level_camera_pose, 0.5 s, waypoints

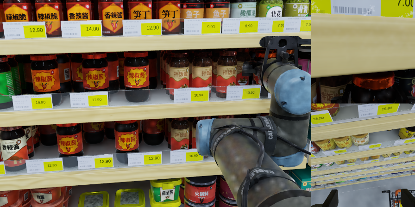R 996 359 733, 0 87 49, 100 2 -2, 88. L 296 150 863, 14 -2 99, 99 -1 -14, 59. Camera 236, 0 29 96, 100 1 0
R749590433500587549600502498088 L574538466514498599599499486059

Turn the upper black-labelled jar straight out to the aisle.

L574537465478498598598499522046
